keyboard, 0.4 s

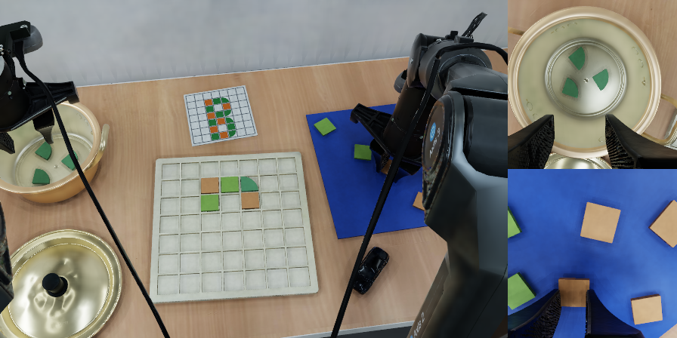R 205 637 385, 0 100 0, 76 0 -65, 24. L -294 538 372, -4 99 10, 94 0 34, 44. Camera 655, 0 86 52, 100 0 0

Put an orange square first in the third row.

R> a22 r29 s9 k1 q4 l1 x6
